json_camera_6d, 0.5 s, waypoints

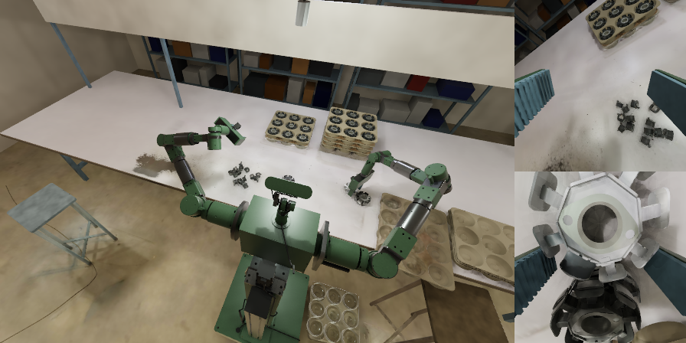R 598 118 1333, -1 67 75, 80 -44 40, 80. L -104 -213 1184, 27 -12 95, 68 73 -10, 86. Camera 1101, 1 -67 -75
{"right": {"position": [0.598, 0.118, 1.333], "rotation": [-0.597, -0.601, 0.531, 0.802, -0.442, 0.401], "gripper": 0.080}, "left": {"position": [-0.104, -0.213, 1.184], "rotation": [0.680, -0.677, -0.282, 0.680, 0.726, -0.103], "gripper": 0.086}}

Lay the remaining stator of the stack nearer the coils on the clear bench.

{"right": {"position": [0.442, 0.085, 1.353], "rotation": [-0.592, -0.599, 0.540, 0.806, -0.444, 0.392], "gripper": 0.039}, "left": {"position": [-0.104, -0.213, 1.184], "rotation": [0.679, -0.678, -0.282, 0.681, 0.725, -0.103], "gripper": 0.086}}
